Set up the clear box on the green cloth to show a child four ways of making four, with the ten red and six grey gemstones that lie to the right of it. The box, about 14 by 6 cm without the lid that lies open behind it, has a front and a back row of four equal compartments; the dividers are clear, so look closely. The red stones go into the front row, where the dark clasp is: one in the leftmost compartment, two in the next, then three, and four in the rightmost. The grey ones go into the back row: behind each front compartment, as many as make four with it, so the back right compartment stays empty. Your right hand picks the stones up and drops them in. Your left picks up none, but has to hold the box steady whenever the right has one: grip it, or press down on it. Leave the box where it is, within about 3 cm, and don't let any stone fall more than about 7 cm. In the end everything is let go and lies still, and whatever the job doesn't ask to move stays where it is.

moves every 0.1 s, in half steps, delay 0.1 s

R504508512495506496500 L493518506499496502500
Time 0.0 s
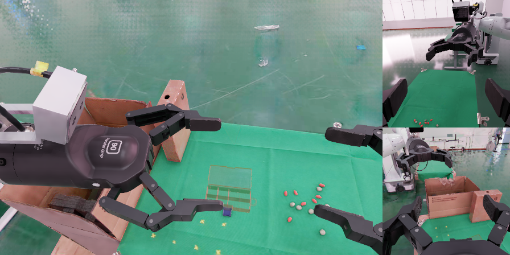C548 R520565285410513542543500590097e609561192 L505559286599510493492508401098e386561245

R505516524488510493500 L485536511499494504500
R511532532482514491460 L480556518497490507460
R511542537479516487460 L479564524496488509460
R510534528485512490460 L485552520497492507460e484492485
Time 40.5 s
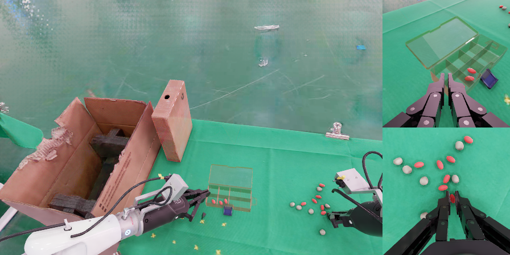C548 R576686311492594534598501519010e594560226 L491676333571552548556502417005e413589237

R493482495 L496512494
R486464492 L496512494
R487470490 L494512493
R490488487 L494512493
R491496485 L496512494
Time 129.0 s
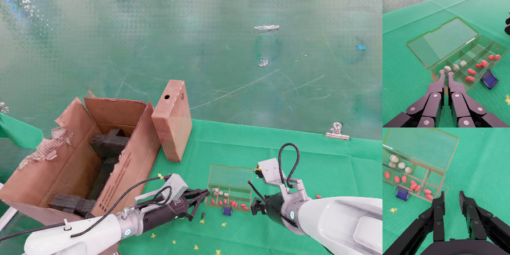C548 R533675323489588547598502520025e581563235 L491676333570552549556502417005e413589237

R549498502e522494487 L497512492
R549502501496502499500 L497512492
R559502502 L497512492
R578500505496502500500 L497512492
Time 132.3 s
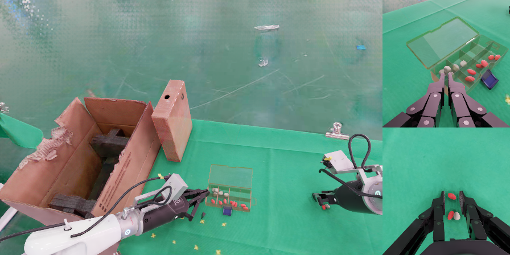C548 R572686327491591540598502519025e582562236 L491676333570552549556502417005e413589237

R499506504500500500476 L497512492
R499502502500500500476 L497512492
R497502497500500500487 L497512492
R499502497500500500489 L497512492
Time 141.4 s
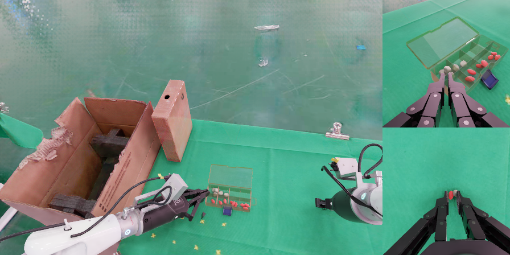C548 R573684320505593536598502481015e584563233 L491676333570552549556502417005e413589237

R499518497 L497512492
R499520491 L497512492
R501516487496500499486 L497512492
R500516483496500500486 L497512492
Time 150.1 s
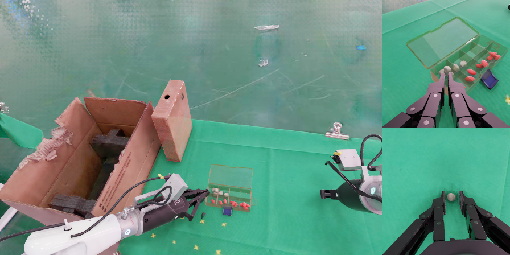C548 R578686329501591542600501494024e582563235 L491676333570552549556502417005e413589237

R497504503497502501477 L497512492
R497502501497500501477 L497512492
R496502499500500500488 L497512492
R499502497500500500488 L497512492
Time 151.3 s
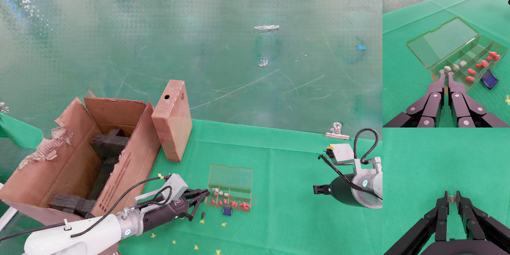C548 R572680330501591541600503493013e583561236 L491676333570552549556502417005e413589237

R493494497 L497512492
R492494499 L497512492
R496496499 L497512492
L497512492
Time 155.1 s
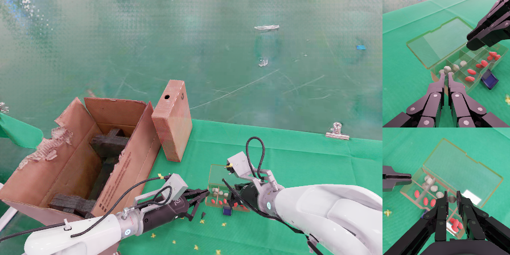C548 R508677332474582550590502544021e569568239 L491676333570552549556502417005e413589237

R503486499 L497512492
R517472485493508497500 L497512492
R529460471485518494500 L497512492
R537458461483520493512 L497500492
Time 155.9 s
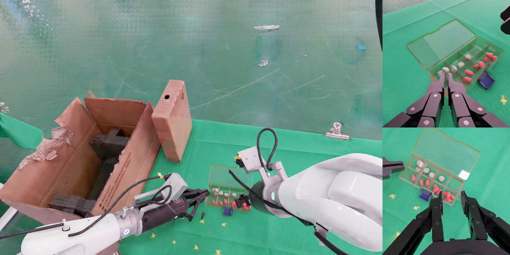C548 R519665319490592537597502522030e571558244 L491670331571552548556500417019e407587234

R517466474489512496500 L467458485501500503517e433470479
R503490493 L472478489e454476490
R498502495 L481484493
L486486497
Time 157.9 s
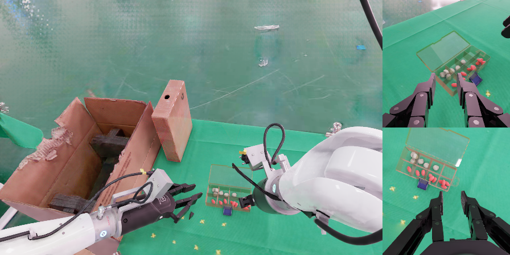C548 R520662317492594534598501519030e571553247 L485661327570553548556502417029e394581229

hold
hold
hold
hold
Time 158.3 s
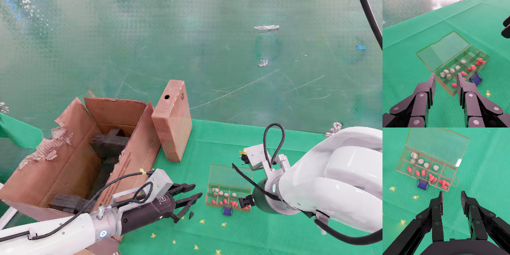C548 R520662317492594534598501519030e570553247 L485661327570553548556502417029e394581229

done
